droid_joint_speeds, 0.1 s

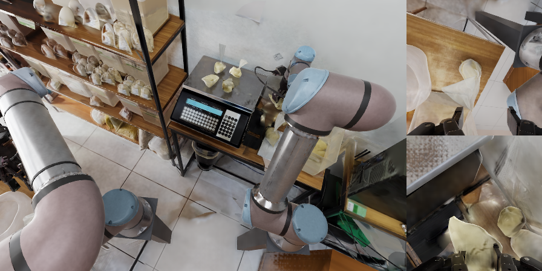R joints 76 -61 100 -129 -88 -228, 627 -319 134, 0 3 -100, 57 -82 -3, 35. L joints 134 -108 113 -64 -79 -137, 22 583 373, -50 -21 -84, 4 -97 22, 60. Camera -121 35 1058, 48 2 -88, 8 -100 2

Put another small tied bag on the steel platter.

[0.14, -0.20, -0.27, 0.47, 0.00, 0.14, 1.00, 0.00, 0.00, 0.00, 0.00, 0.00, 0.00, 0.31]
